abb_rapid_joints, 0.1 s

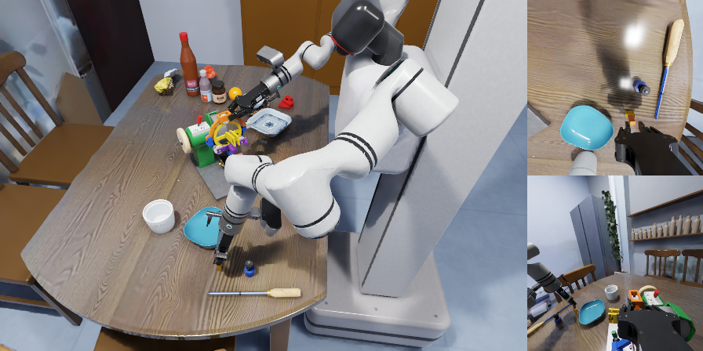R joints 4 81 -127 -115 -150 -11 200, 385 -87 226, 70 63 -34, 64 -76 -12, 24. L joints -38 -67 149 100 -49 -56 105, 349 294 59, 31 5 -95, -15 99 0, 26. Camera 158 725 807, 11 -70 -71, -99 -15 -1
T_ROB_R: MoveAbsJ [4.0,80.9,-127.4,-114.8,-150.4,-10.8,200.1], vmax, fine, tool0;
T_ROB_R: g_MoveTo 23.8;
T_ROB_L: MoveAbsJ [-38.1,-66.7,148.5,100.5,-49.0,-55.7,105.0], vmax, fine, tool0;
T_ROB_L: g_MoveTo 25.6;

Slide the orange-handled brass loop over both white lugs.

T_ROB_R: g_MoveTo 0.0;
T_ROB_L: MoveAbsJ [-38.0,-67.9,148.9,98.9,-48.6,-54.9,105.4], vmax, fine, tool0;
T_ROB_L: g_MoveTo 25.0;
